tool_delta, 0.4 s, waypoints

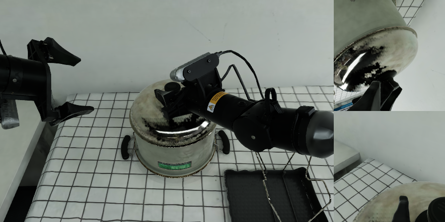R -2 349 393, -61 30 74, 78 2 63, 64. L -180 295 346, 55 65 53, -30 -44 85, 100. Camera 572, -3 73 68, 100 4 0

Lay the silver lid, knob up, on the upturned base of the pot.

R510500445500499500501 L500500500500500500501
